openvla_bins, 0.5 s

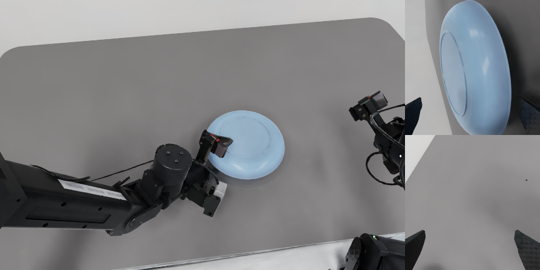R 351 -20 589, 17 -31 93, 61 78 15, 89. L 42 48 632, 65 -28 71, -30 76 57, 89. Camera 612, 0 -58 -81

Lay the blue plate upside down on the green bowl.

128 128 128 128 128 128 255 108 141 113 127 127 128 255
